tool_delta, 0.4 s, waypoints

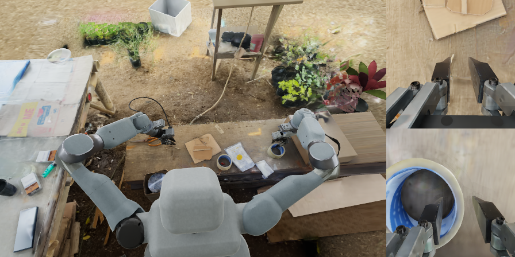R 497 1219 586, -21 98 -5, -26 0 97, 35. L -130 1140 568, 50 87 4, 9 0 -100, 20. Camera 1252, -1 86 51, 100 2 0

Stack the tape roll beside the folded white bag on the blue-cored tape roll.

R500500501500500500465 L500501500500500500501
